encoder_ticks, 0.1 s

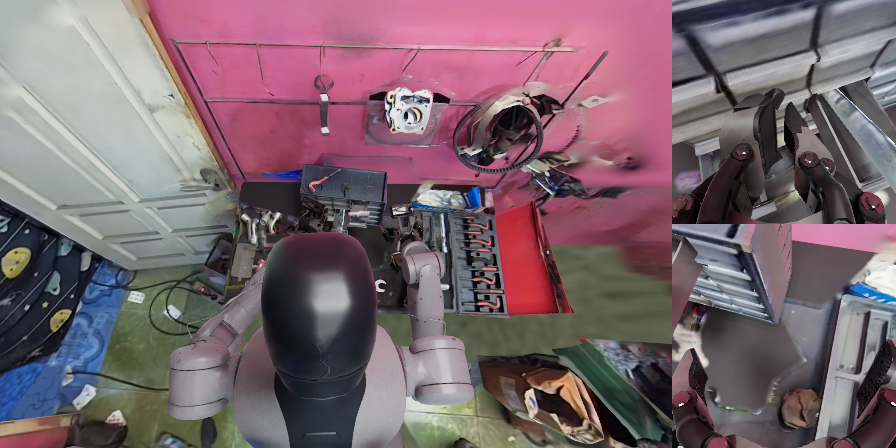R joints -88 -79 93 -126 -76 -3 64, 462 -248 189, 81 11 -57, 14 -99 0, 121. L joints 63 -77 -47 -87 69 13 -21, 542 -8 135, 83 -43 -34, -46 -89 -1, 0. Camera -20 -27 1283, 41 -2 -91, -3 -100 0
1048,1152,3104,613,1178,2016,2773,121,2765,1167,1515,1054,2833,2199,1804,0

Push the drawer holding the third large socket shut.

1048,1152,3104,613,1178,2016,2773,121,2765,1167,1515,1054,2833,2199,1804,1
